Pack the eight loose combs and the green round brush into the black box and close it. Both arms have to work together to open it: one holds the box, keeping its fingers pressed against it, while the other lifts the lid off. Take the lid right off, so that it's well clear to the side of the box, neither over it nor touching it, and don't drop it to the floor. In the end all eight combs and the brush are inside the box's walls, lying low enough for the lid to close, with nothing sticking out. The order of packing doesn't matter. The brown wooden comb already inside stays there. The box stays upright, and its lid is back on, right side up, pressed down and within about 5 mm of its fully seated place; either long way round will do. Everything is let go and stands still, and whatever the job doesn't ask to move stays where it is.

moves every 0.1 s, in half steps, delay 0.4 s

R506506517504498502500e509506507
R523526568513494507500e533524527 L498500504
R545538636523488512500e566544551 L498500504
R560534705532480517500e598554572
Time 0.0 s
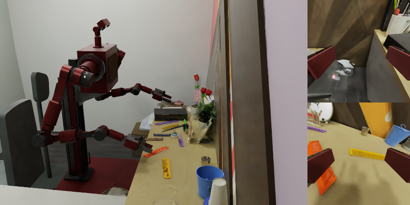C520 R498700604593536491501474403091e353683602 L537699812592538490489500401092e394693827

R566512763534470519500e628556587
R556478804530460517500e649546597
R534446824522450516500e662528604
R502424820511444513500e666508603
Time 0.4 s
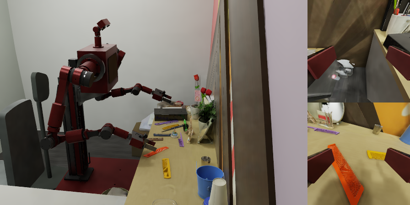C520 R505705625591542502509487401091e363688609 L537699812592538490489500401092e394693827

R470410791501444508500e657490596
R447416741490450503500e640474586
R439432683486458497500e614468570
R447452626485468496500e582470552
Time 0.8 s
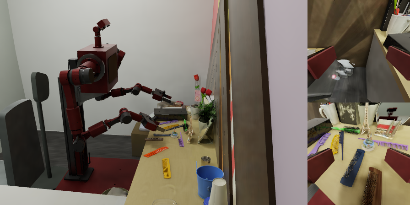C520 R514699690577550538540508409091e394696629 L537699812592538490489500401092e394693827

R465476570490482497500e548480533
R486494524494494499500e517492512
R496502504
R498504500
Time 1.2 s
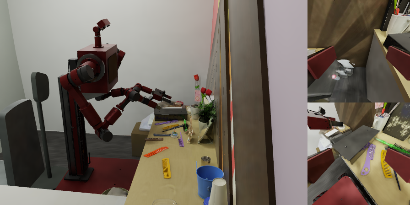C520 R504683737559555559569504427091e421692646 L537699812592538490489500401092e394693827

R498504500
R498506502
hold
hold
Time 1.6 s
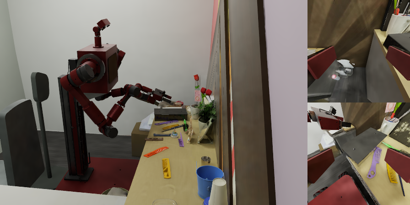C520 R501680743557556560572500431091e426690650 L537699812592538490489500401092e394693827

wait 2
R504512504e496502498
R514546515e487506493
R523586526502498502500e477510490
R523616526e468512487
R516624520e468512487
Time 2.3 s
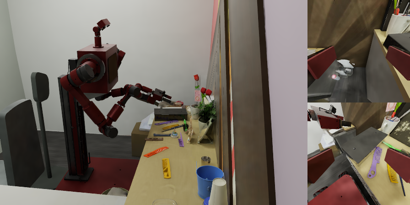C520 R501681743557557560572500431091e425690649 L537699812592538490489500401092e394693827

R507610511e473510489
R500572504e481506494
R498528502e492502499
R500504500
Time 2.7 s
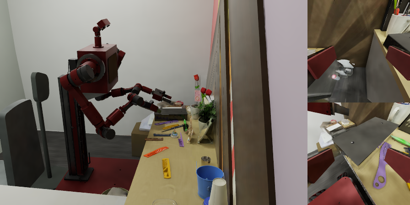C520 R506701749556556561573502431091e421692648 L537699812592538490489500401092e394693827

hold
hold
hold
R500494500498500498460 L495500494507510489460
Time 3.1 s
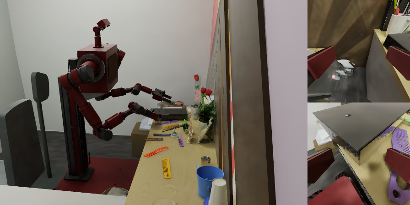C520 R506714749556557560573502431091e417693646 L537699812592538490489500401092e394693827

R500490500498500498460 L489502487514520478460
R500494500500500500463 L484506486516522476460
R500498500500500500476 L484506484516522476465
R500500500500500500493 L486504483516522478485
L486504485516522478500
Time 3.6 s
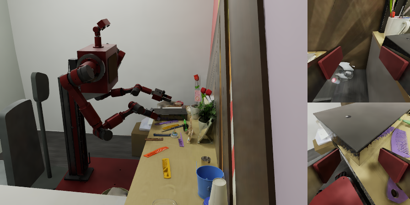C520 R506713749556557560573501431061e417693646 L537698811594532486484504401061e392692830

L486504485516522476500
L484504486516522476500
L484504486514524476500
L486504485514524476500
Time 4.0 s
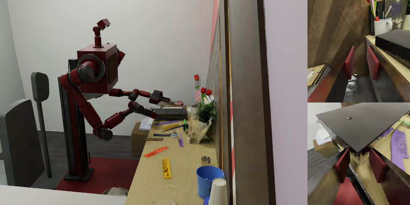C520 R506713749556557560573501431033e417693647 L534699807595517473470519407021e386689839

L486504485516522476500
L486504483516522476500
L488502485516522476500
L488502485516522476500
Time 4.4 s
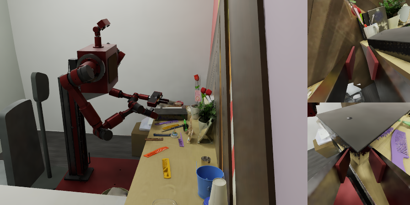C520 R506713749556557560573501431033e417693647 L531700804591504458459536416020e387686847

L486502483516522476500
L486502485516522476500
L486502485514522476500
L486504483514524476500
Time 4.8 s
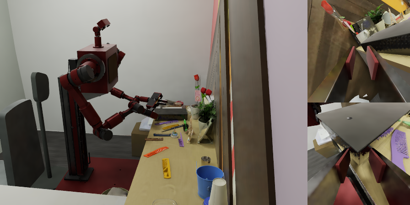C520 R506713749556557560573501431033e417693647 L527701800582494443454553429020e391686854

L488504483516524476500
L488502485515522474500
L486502485515522474500
L486502485516522476500
